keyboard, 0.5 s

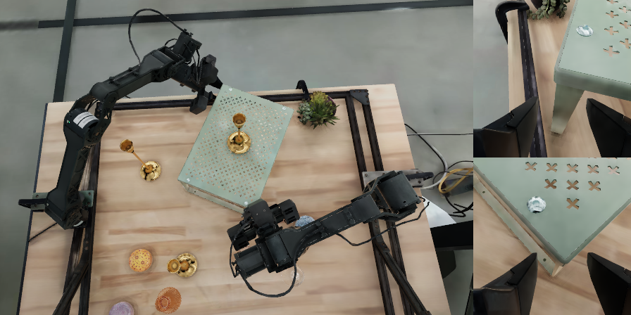R 48 890 135, -27 76 60, 90 -2 43, 41. L -48 896 503, 78 61 -13, -14 -3 -99, 40. Camera 995, 0 95 31, 100 0 0

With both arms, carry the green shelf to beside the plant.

R> a2 f3 w3 x1 L> d4 f4 s1 x1
